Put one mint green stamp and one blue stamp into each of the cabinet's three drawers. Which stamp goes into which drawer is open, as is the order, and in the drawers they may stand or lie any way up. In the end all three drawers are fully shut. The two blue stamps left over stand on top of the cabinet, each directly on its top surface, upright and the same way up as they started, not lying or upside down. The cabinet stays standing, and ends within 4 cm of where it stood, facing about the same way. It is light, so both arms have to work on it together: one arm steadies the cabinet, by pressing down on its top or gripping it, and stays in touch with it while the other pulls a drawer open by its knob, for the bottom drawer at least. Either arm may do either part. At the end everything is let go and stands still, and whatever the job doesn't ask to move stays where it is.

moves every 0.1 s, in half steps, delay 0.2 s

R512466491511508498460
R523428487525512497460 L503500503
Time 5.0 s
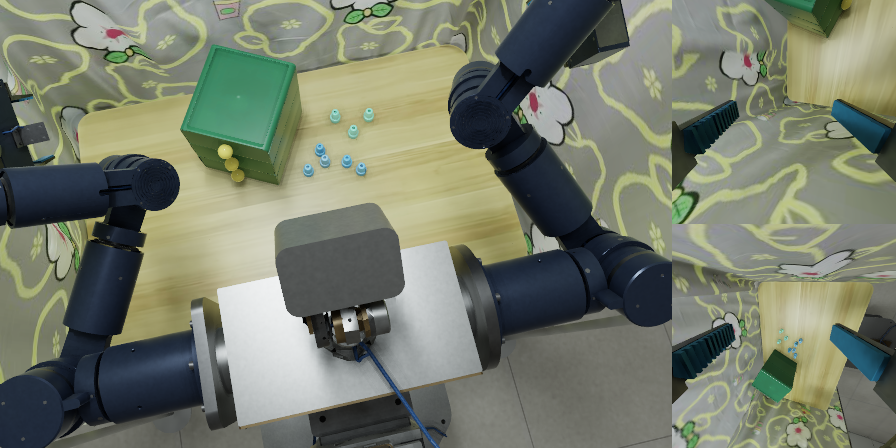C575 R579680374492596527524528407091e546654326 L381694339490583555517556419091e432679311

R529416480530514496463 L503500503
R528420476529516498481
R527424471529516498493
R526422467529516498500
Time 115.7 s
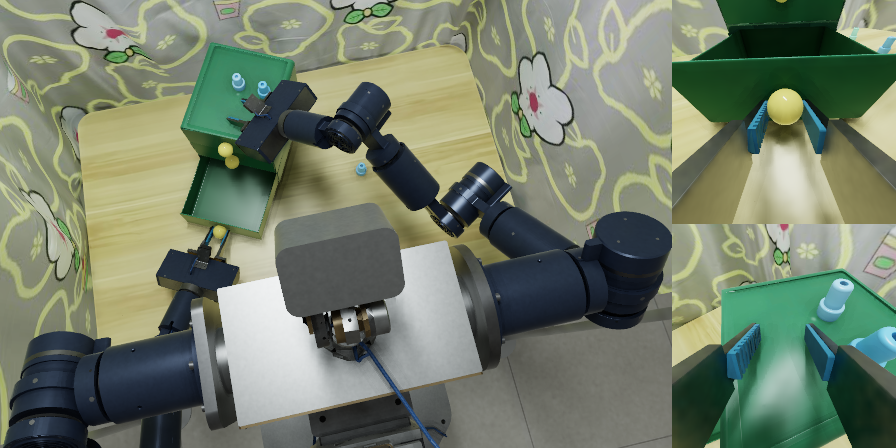C575 R449747374432559543553499585042e555740318 L433798324522543588597502475031e421747188

R551434464
R562444469
R568444481
R539468490
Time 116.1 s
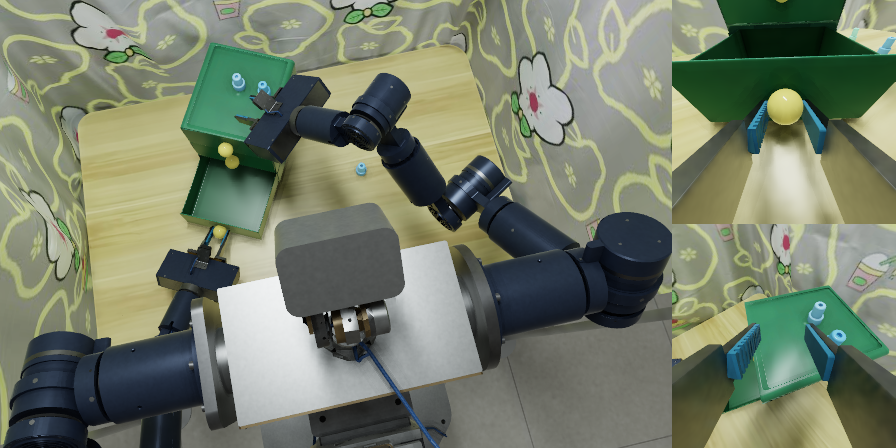C575 R457732368432559543553499585042e554738320 L433798324522543588597502475031e421747188

R509492498
hold
hold
R502502500e499502496
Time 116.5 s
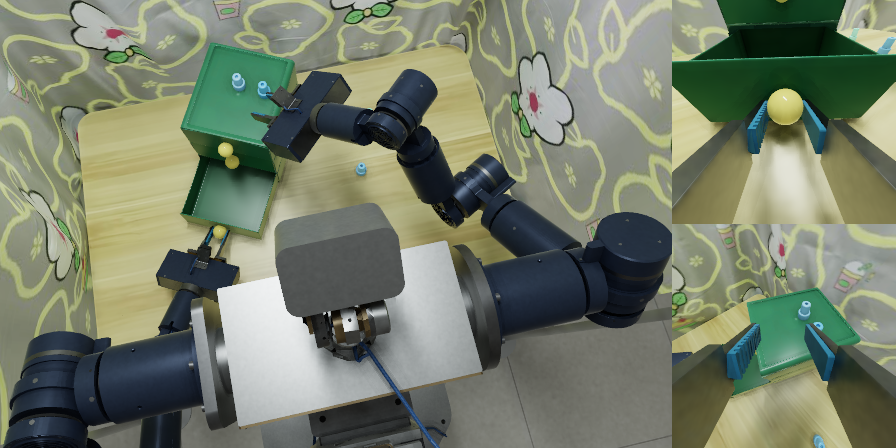C575 R465726366432559543553500585042e556738321 L433798324522543588597502475031e421747188

R508512502498502502500e502514484
R516530502495502503500e506528466
R526546504495502505500e512542447
R536562504493504505500e516550430
R552578508491508504500e519552416
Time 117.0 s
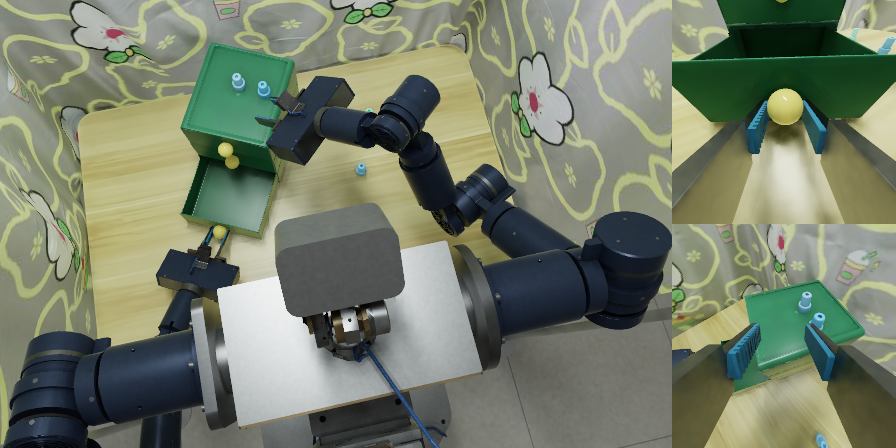C575 R467732366431559542553502585042e557742316 L433798324522543588597502475031e421747188

R566592507489512502500e524550403
R581606504490514498500e524544393
R595616499491516494500e528536387
R607622491491518488500e528526387
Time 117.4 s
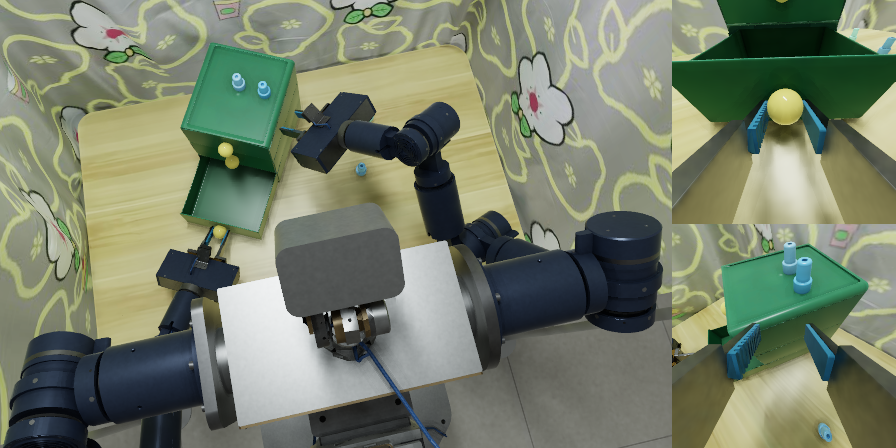C575 R479748368433561543558508581042e561752298 L433798324521543588597502475031e421747188

R615622483491516484500e527514391
R612612474492514482500e525506399
R610604467492514482500e523498409
R594582466494510482500e519494426
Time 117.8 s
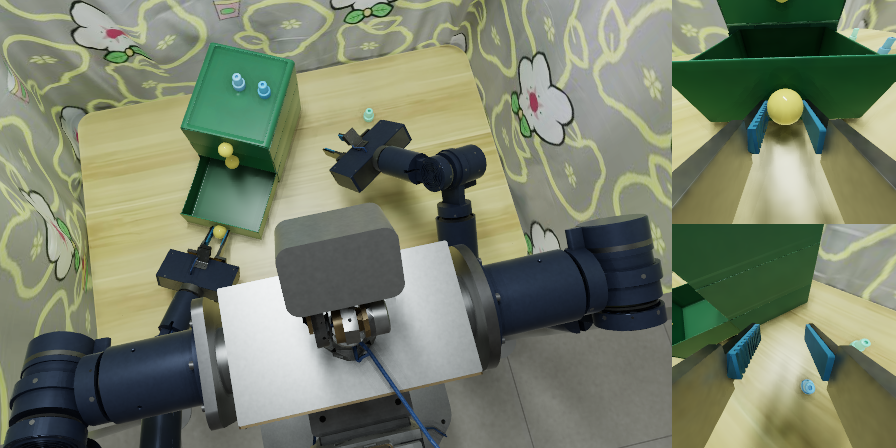C575 R501773366444569546568506573042e566757275 L433798324521543588597502475031e421747188

R575562470495506485500e515492444
R543536481496504491500e507494469
R516514491e503498488
hold
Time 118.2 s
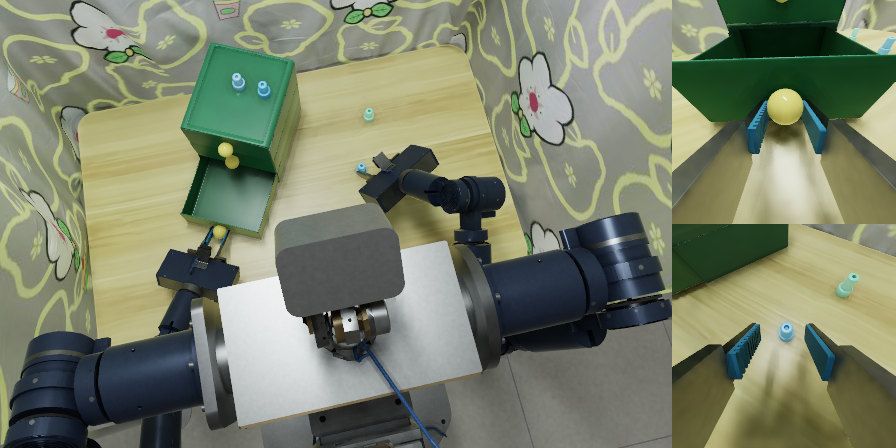C575 R519789360456577546572500569042e570756261 L433798324521543588597502475031e421747188

hold
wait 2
R492514510e503502507
R476546532e501506521
R466568543e499508531
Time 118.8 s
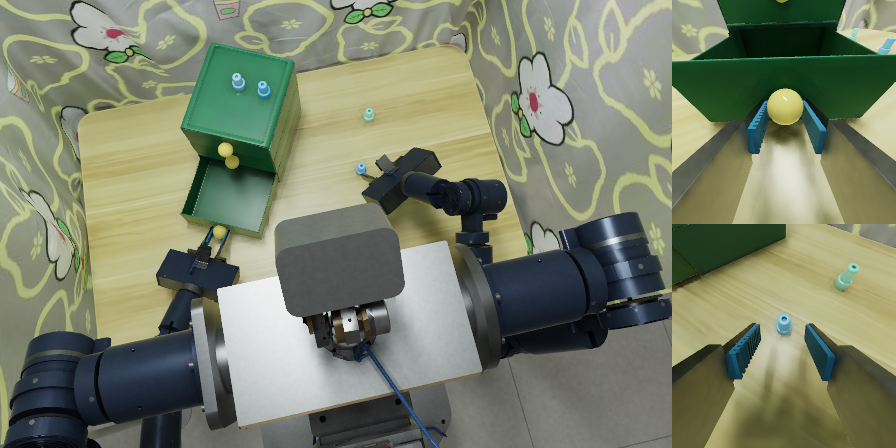C575 R520790359457577546573500568042e570756261 L433798324521543588597502475031e421747188

R472554535e501506525
R489520514e500502510
R497502503
hold
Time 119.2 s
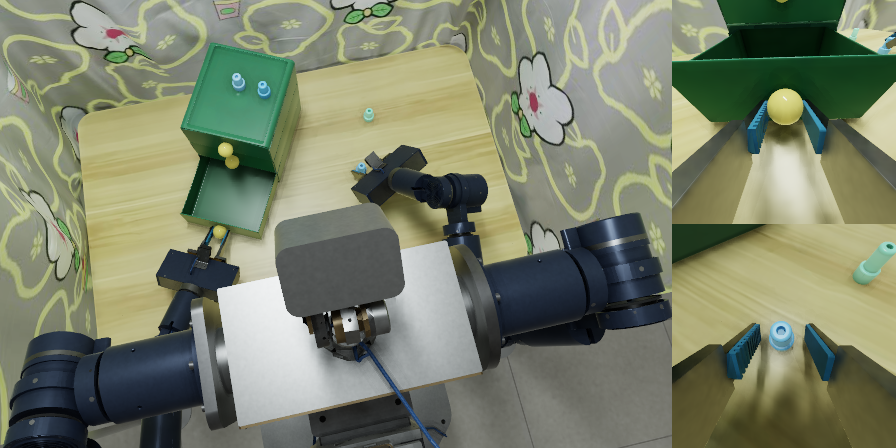C575 R515801366457578546573500568042e570757265 L433798324521543588597502475031e421747188

hold
hold
R500500500500500500460
R500500500500500500460
R500500500500500500476
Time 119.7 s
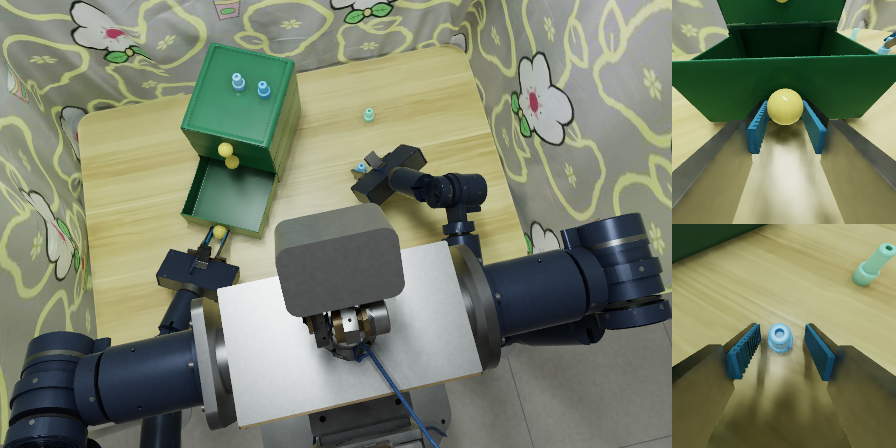C575 R515801366457577546573500568033e570757265 L433798324521543588597502475031e421747188

R500500500500500500483
R500500500500500500483
R500500500500500500483
R510464490
R519426478
R500420447500482500490
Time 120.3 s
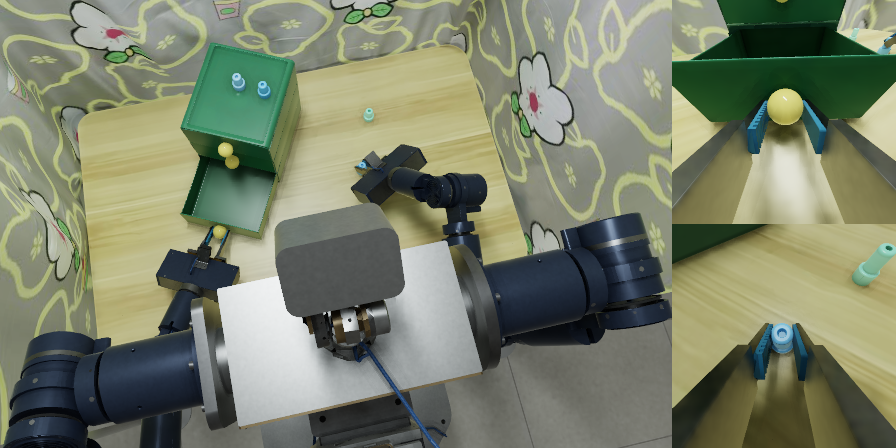C575 R516800366457577547573499568018e570757265 L433798324521543588597502475031e421747188

R479428421500466502490e516508500
R485460449500480502490e516508502
R498492489
hold
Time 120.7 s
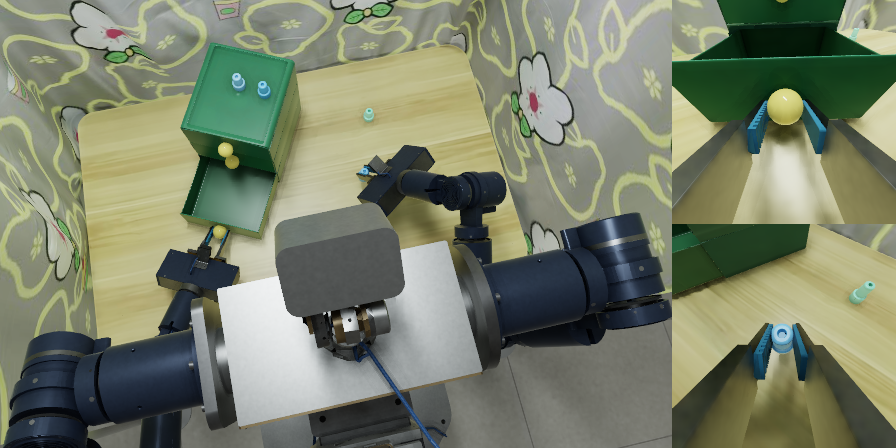C575 R515785355451577541564500577018e570757264 L433798324521543588597502475031e421747188

hold
hold
R492500500e499500504
R467496501499496504490e495500511
R436492502498494510490e487500520
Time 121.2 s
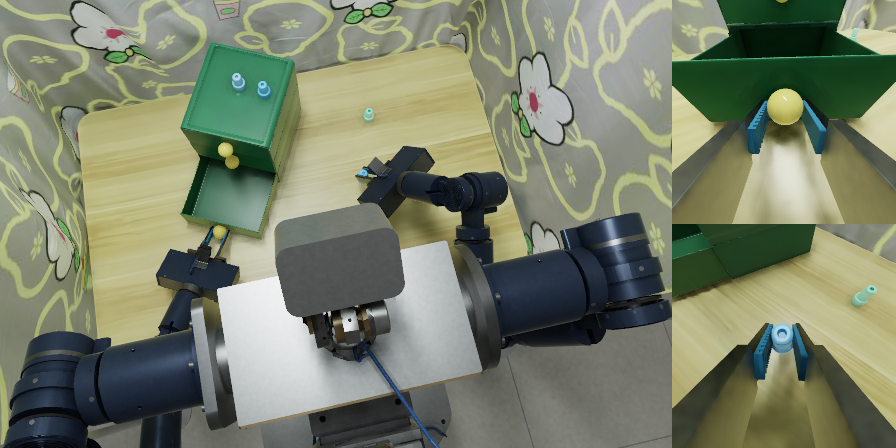C575 R514784354450577540563500578018e571757265 L433798324521543588597502475031e421747188

R408486500497494514490e481498529
R384480494497492514490e476496535
R366480486495488513490e469494544
R355478478495486513490e469490548
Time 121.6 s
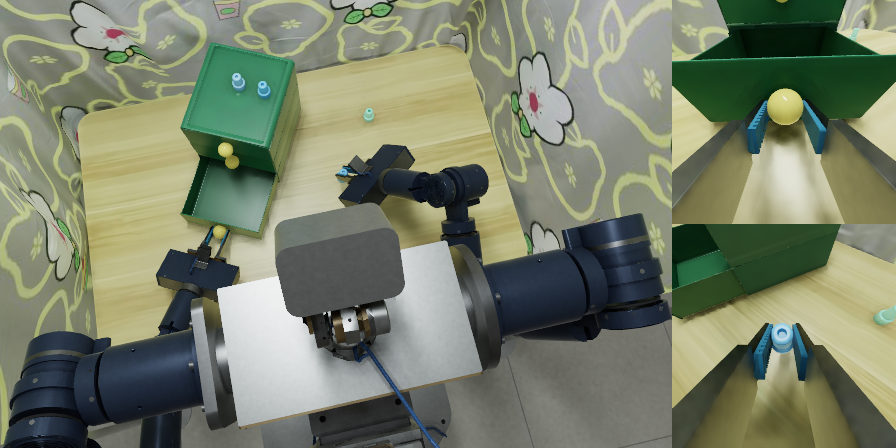C575 R500783354444574537560506580018e568757269 L433798324521543588597502475031e421747188

R352480466495486511490e468488552
R354486459496488507490e465484554
R363496455497488503490e465480556
R379508454498488500490e465476556
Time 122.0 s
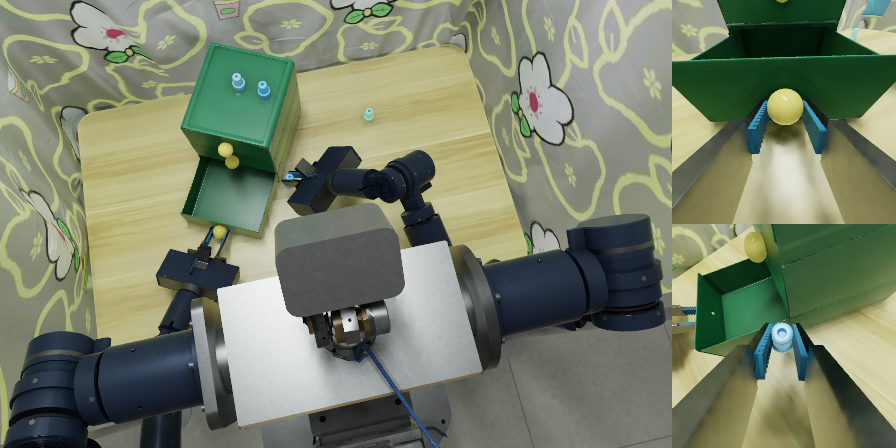C575 R469780348435571528552515584018e561755280 L433798324521543588597502475031e421747188

R397520458501490494490e465474554
R415532466504494491490e468470552
R435540481506498491490e471470549
R455544498507502489490e474470543
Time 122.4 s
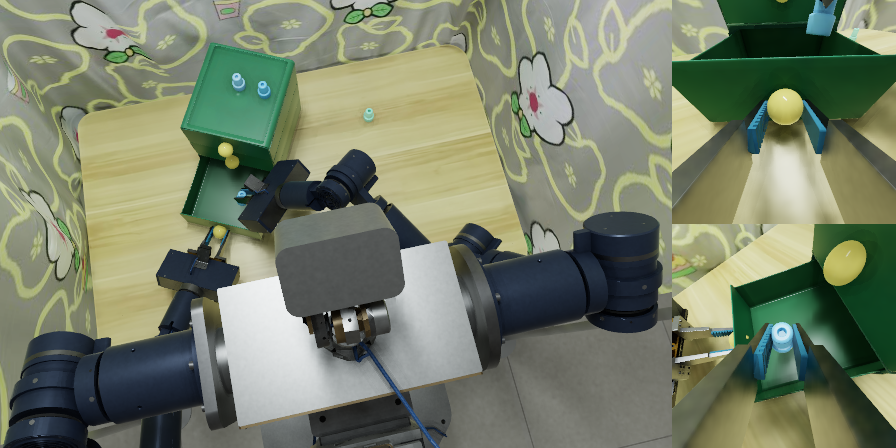C575 R444783339434572522546515587018e554750291 L433798324521543588597502476031e421747188

R472544514509504488490e475468539
R484540527511504488490e478470536
R492536535510506490490e481474529
R498526536510506494490e487478522
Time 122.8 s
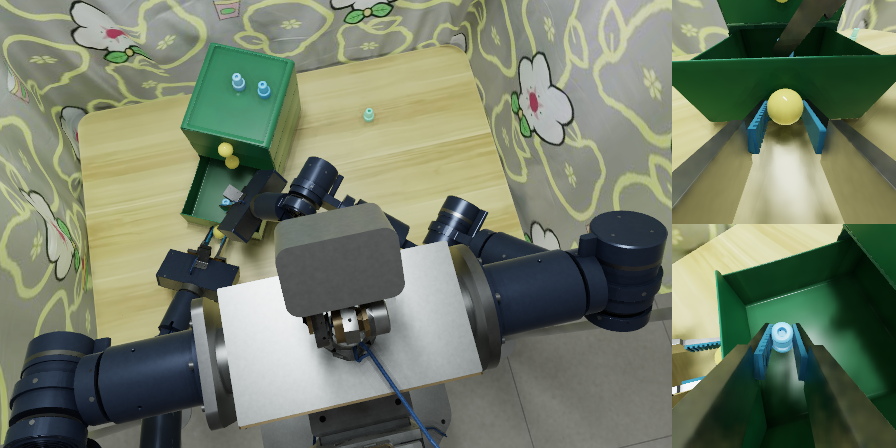C575 R435793339441576527549507587018e548744300 L433798324521543588597502476031e421747188

R501518531507506495490e490484516
R502510519505504497490e493490511
R501502506e497496503
hold
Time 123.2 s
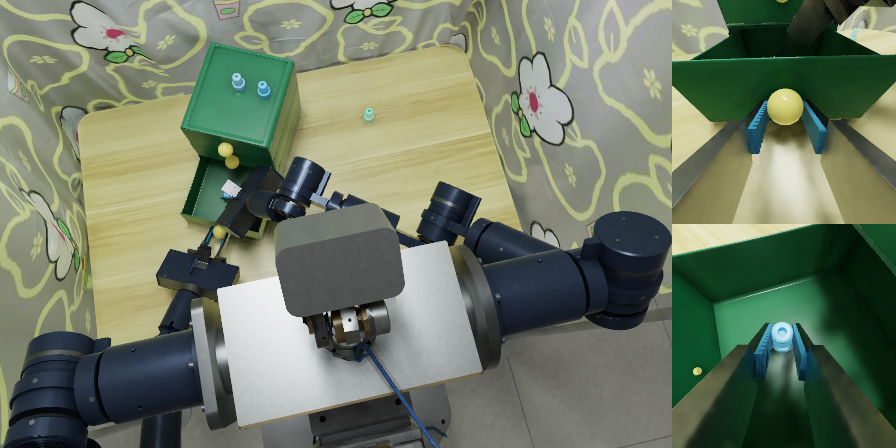C575 R435798346446577534553500585018e546740304 L433798324521543588597502476031e421747188

hold
hold
hold
R500500500500500500525
R500500500500500500525
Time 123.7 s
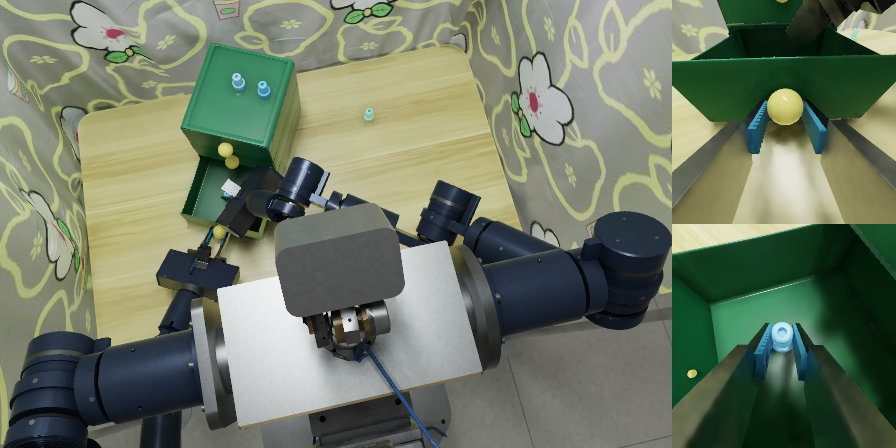C575 R435798346446577534553500585018e545739305 L433798324521543588597502476031e421747188

R500500500500500500516
hold
hold
hold
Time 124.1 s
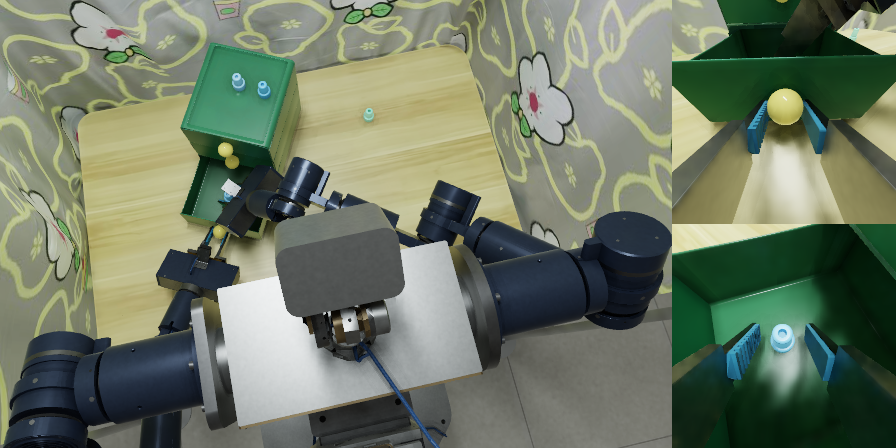C575 R435798346446577534553500585042e546740305 L433798324521543588597502476031e421747188

R512470492
R524442485
R552430479
R575426478498504500500
R587430485498506500500
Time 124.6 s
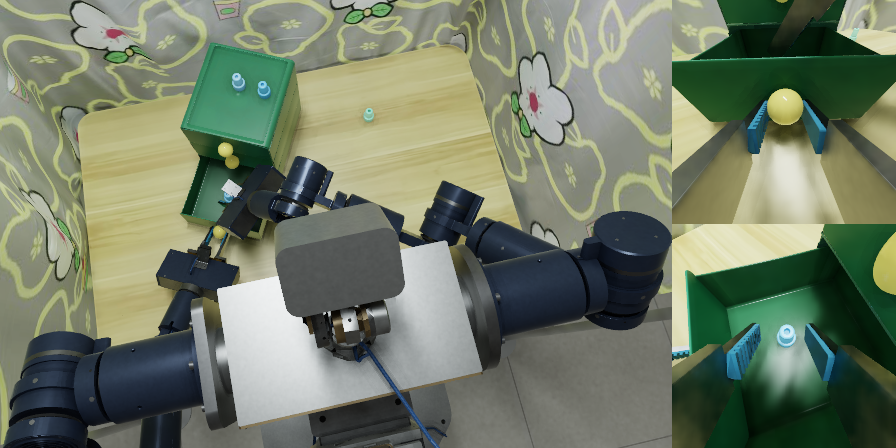C575 R438790343445576534552499585042e549742305 L433798324521543588597502476031e421747188

R588432493500504500500e545522529
R592434500500506498500e543514536
R593432507
R589430514500504500500
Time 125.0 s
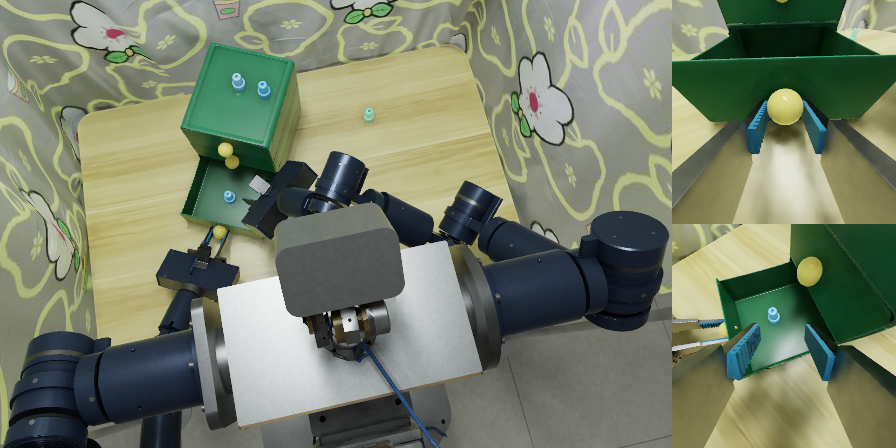C575 R456774340447577536555500583042e558748309 L433798324521543588597502476031e421747188

R587432522
R550460513
R514492503
hold
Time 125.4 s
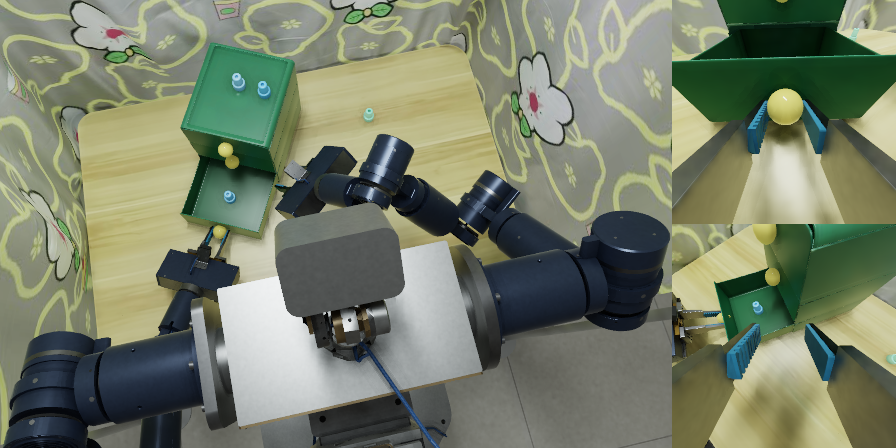C575 R474760343448577537558500581042e564749315 L433798324521543588597502476031e421747188

hold
R500500516499506504500e499504494
R507500559498518510500e505514477
R530512611496532516500e511524459
R568538653495544513500e521532445
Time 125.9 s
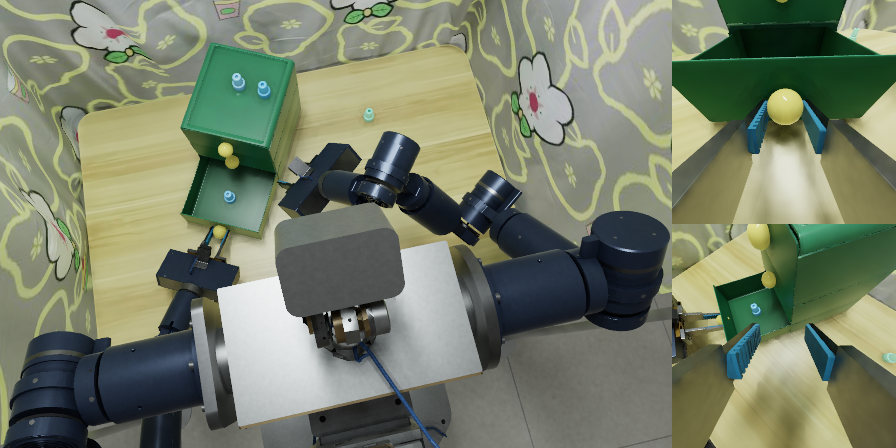C575 R475759346447576538560502580042e565750314 L433798324521543588597502476031e421747188

R619576672497552505500e525534436
R663610660499554496500e530532433
R685628626497548487500e529526437
R665614578497534485500e521518451
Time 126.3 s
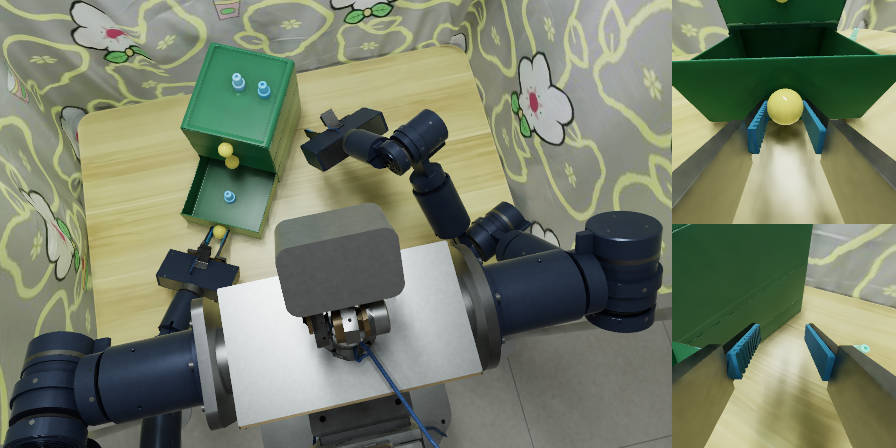C575 R494769379457573554583507556042e569755303 L433798324521543588597502476031e421747188

R606574538499520487500e515510471
R544532512497508493500e505504489
R508504502
hold
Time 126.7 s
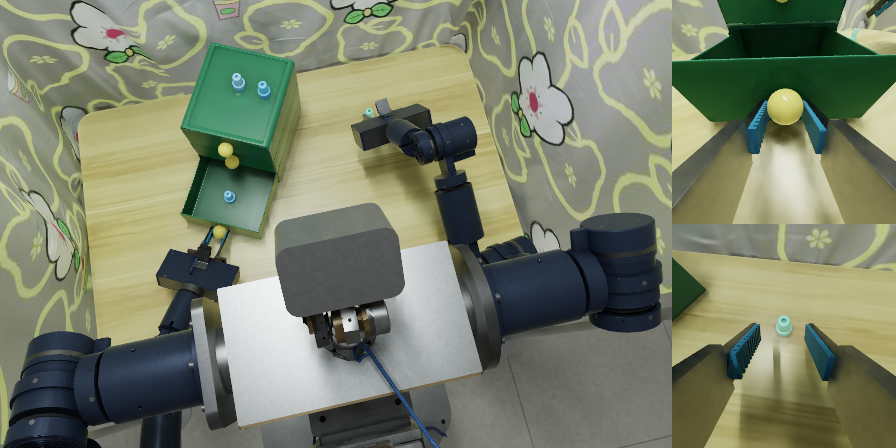C575 R523789394478577560594500535042e573759294 L433798324521543588597502476031e421747188

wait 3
R495514511e501500504
R484546533e500498516
R479566547e500494527
R485556540e501496523
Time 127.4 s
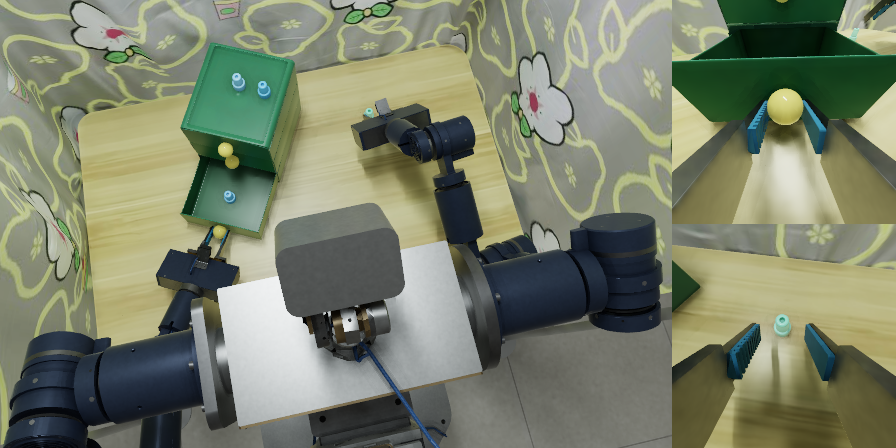C575 R522793396478577559593499536042e573759295 L433798324521543588597502476031e421747188

R494524517e502498511
R500504502
hold
hold
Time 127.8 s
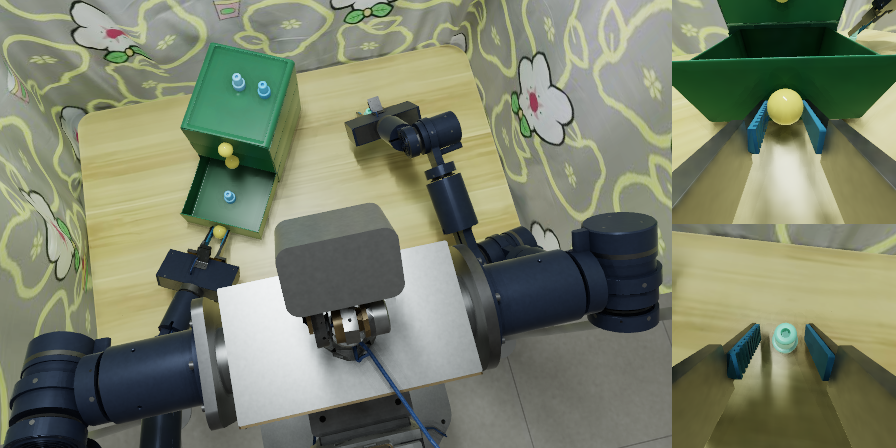C575 R519802402478577559593499536042e573758299 L433798324521543588597502476031e421747188

hold
R500500500500500500460
R500500500500500500460
R500500500500500500476
R500500500500500500483
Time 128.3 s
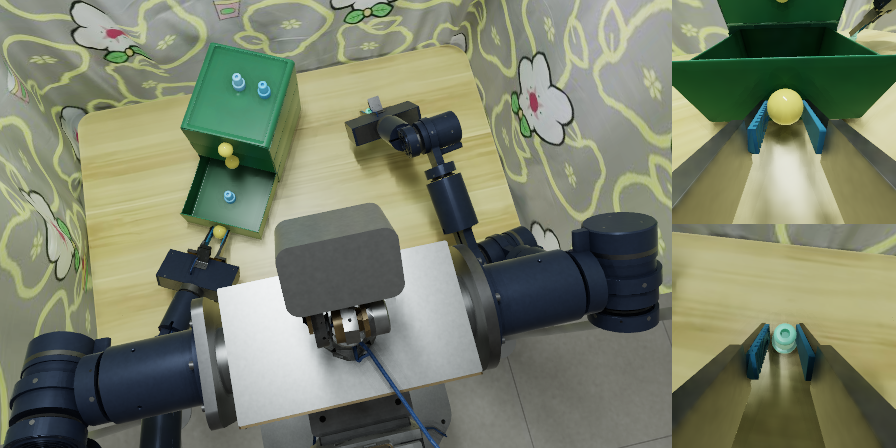C575 R519801402478577559593499536021e573758299 L433798324521543588597502476031e421747188

R500500500500500500483
R500500500500500500483
R508470483
R511438468
R502424445500490500490
R492420428500478500490
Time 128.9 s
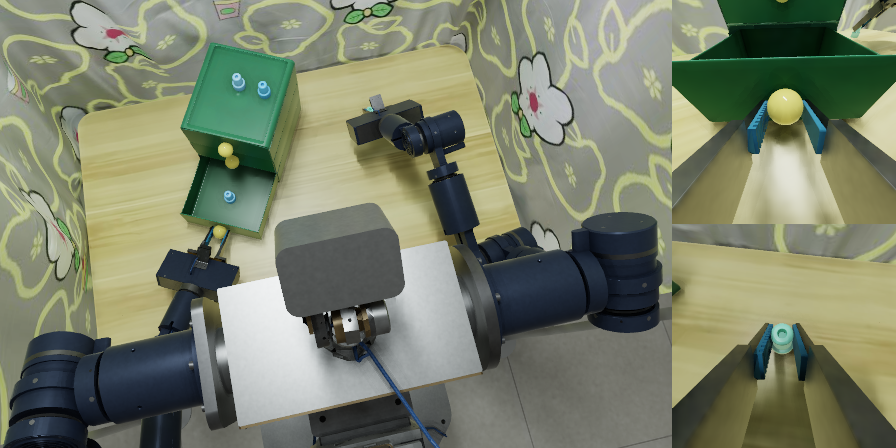C575 R521796401478577560594499535018e573758298 L433798324521543588597502476031e421747188

R480426417500476502490
R472430414500476502490
R468434415500474500490
R464432414500474500490
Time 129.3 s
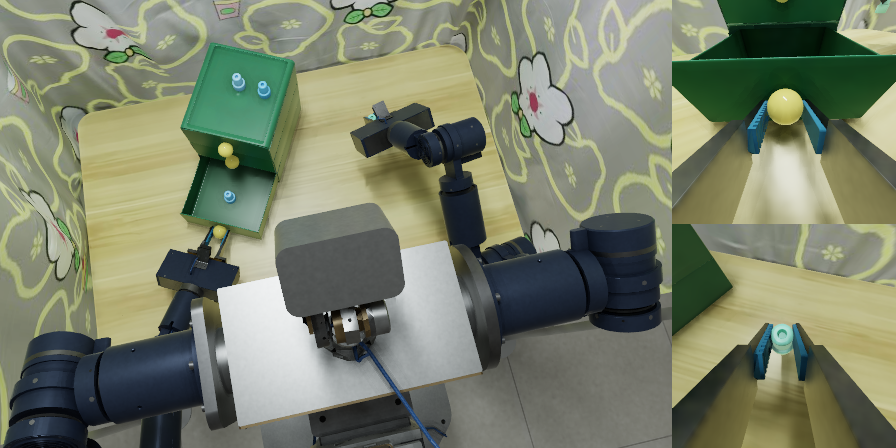C575 R519780386470577556588499548018e572759293 L433798324521543588597502476031e421747188

R462430415500474500490
R461428417500474500490
R459428417500476500490
R457428418500476502490
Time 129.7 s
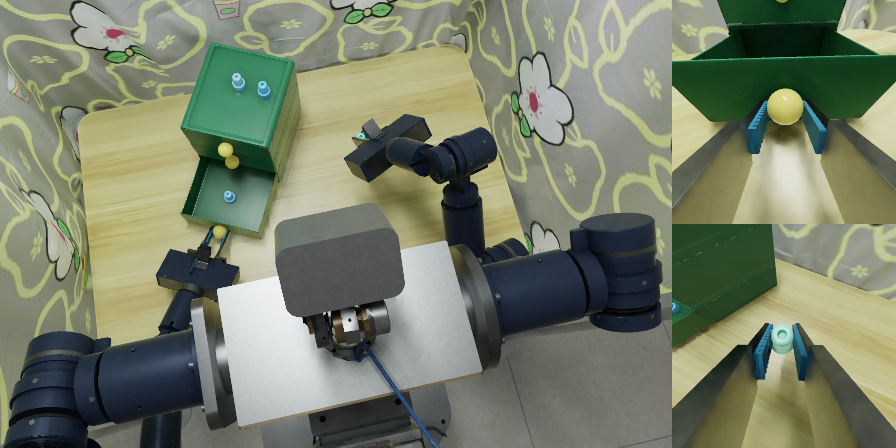C575 R511766367460577549577499564018e568758291 L433798324521543588597502476031e421747188

R475460457500486502490
R492488490
hold
hold
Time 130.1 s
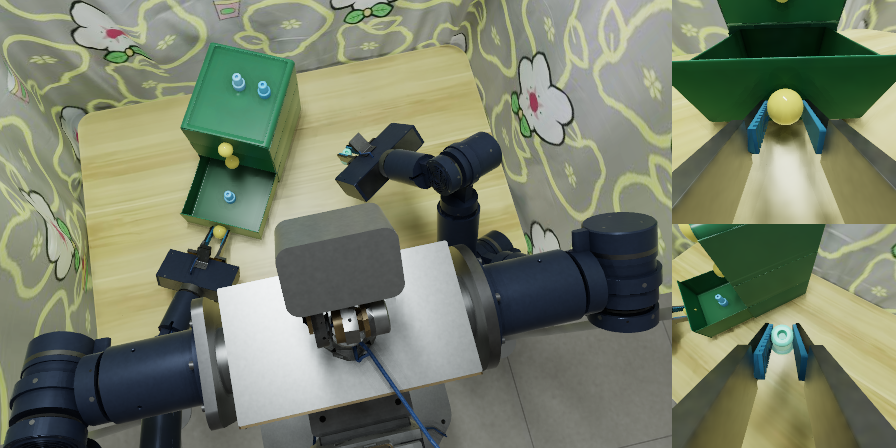C575 R504754354452577543567501574018e562754293 L433798324521543588597502476031e421747188

R492500498502498500490e500500502
R468500497504492501490e499498506
R438502494504484501490e495496511
R410504488506478501490e492494517
R388508477507474504490e493494521
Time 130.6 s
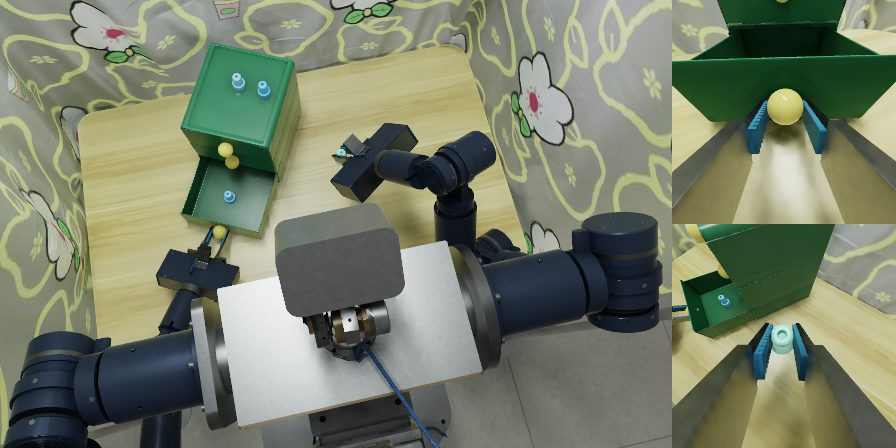C575 R500754354451576542564499577018e562754293 L433798324521543588597502476031e421747188

R375516465505470503490e494492525
R370528456503470503490e491490529
R372542450502472502490e493490529
R383558447500474502490e495490532
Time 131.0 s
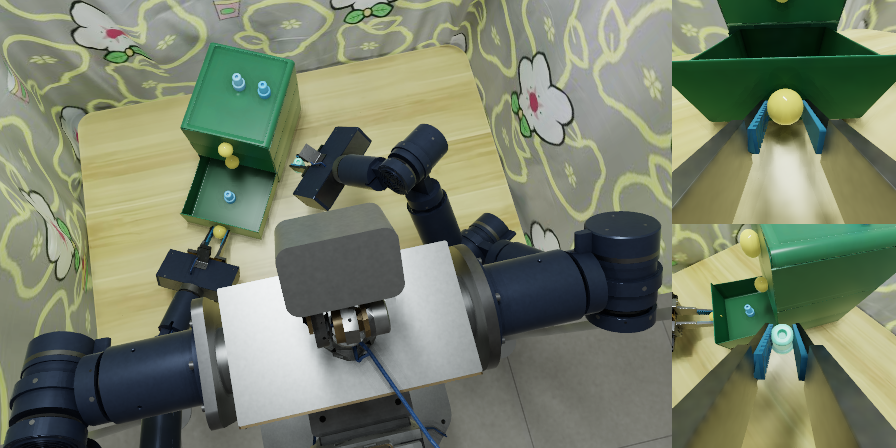C575 R475758349442573534548497588018e560752298 L433798324521543588597502476031e421747188

R398572450498476500490e495488532
R419582461497482497490e495488532
R436590473497488497490e495486532
R455590490497494495490e495486530
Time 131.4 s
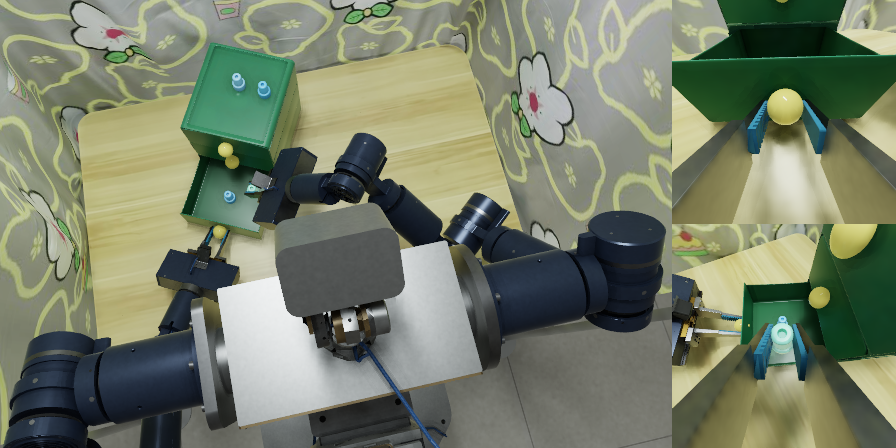C575 R451771338436573522531498595018e559750305 L433798324521543588597502476031e421747188

R470586506497500495490e495484530
R482574516499502496490e496486526
R491560523499502496490e498488520
R498544520498504498490e499492514
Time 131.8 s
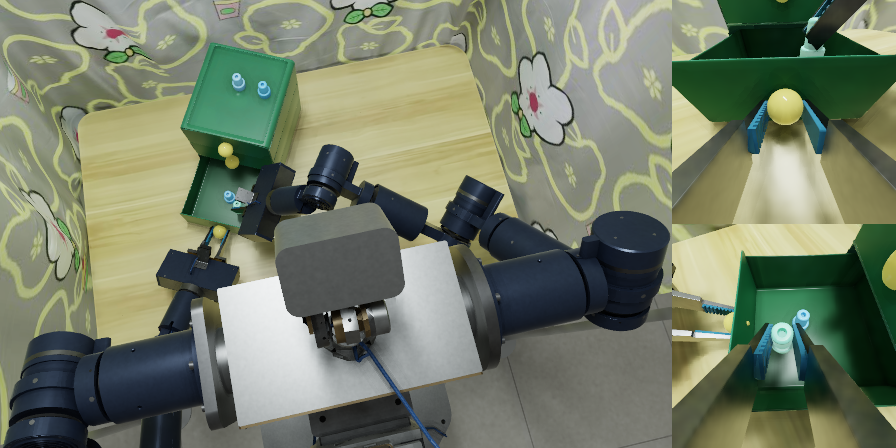C575 R442790337437576518527500596018e558747311 L433798324521543588597502476031e421747188

R499526514e500496508
R499510506e499498504
hold
hold
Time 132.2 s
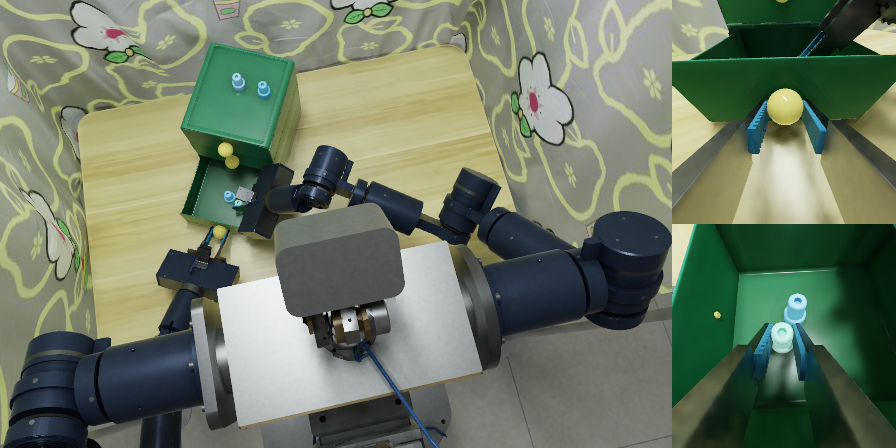C575 R442798340439577519529500596018e558746314 L433798324521543588597502476031e421747188

hold
hold
R500500500500500500525
R500500500500500500525
R500500500500500500516
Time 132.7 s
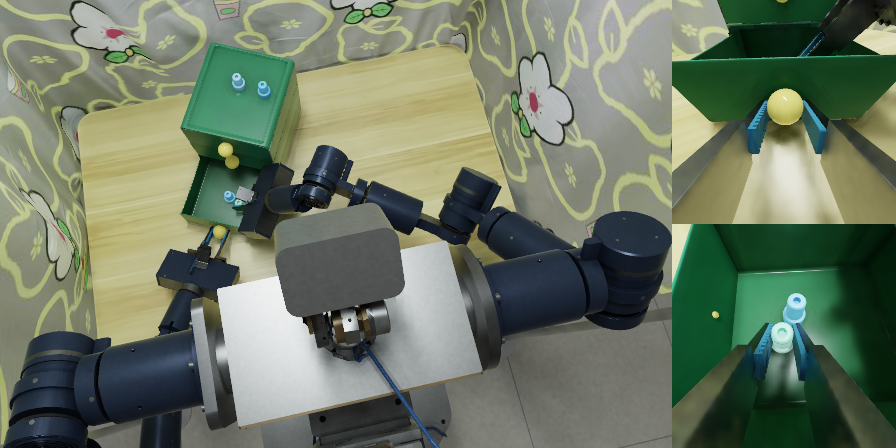C575 R442798340439577519529500596022e558746314 L433798324521543588597502476031e421747188

hold
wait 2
R513458495
R528418492
R535398498506512510500
